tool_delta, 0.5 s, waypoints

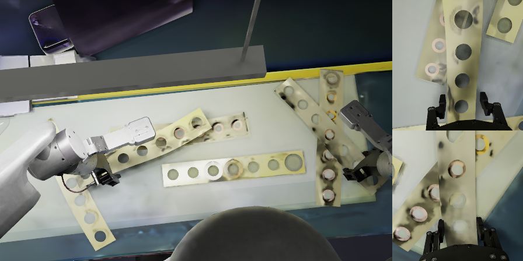R 357 1103 169, -14 98 16, 77 0 64, 52. L -186 1072 163, 18 98 9, 45 0 -89, 55. Camera 1118, 0 98 22, 100 0 0

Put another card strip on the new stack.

R500500500500500500493 L557493514495500523489
